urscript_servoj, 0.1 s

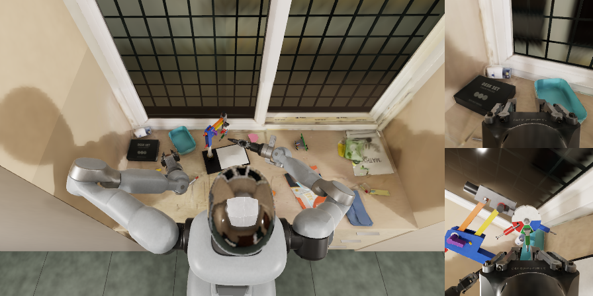R joints -27 55 -37 68 102 -19 -33, 584 8 145, 42 90 -11, 38 -29 -88, 19. L joints -24 -30 108 -122 -100 -35 -74, 500 340 162, 79 35 -50, 40 -92 -1, 34. Camera -151 26 1309, 50 2 -86, 0 -100 -2
servoj([-0.4727, 0.9532, -0.6494, 1.1927, 1.7751, -0.3347, -0.5687]) # right
rq_move(207) # right
servoj([-0.4144, -0.5163, 1.8800, -2.1310, -1.7505, -0.6093, -1.2852]) # left
rq_move(169) # left

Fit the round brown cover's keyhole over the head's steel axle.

rq_move(209) # right
servoj([-0.2866, -0.5178, 1.7767, -2.0687, -1.7149, -0.6147, -1.3065]) # left
rq_move(172) # left
